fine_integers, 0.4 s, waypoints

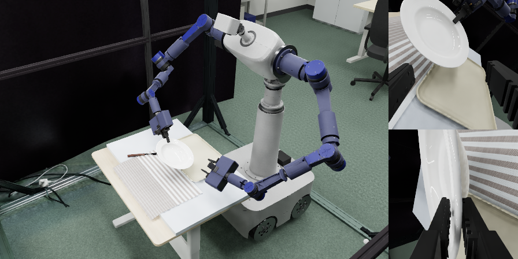R 518 -79 159, 11 76 -64, 26 -64 -72, 8. L 477 226 179, 8 -97 -21, -81 -18 56, 52. Camera 1280 1293 1302, -47 -68 -56, -83 56 0
51821,-7860,15905,-22664,-2442,-2611,841,47730,22566,17937,16680,-7918,7425,5212

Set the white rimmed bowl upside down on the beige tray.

48930,-7176,19057,-23228,-4449,-3334,0,49158,19716,19761,16282,-8153,6155,5032
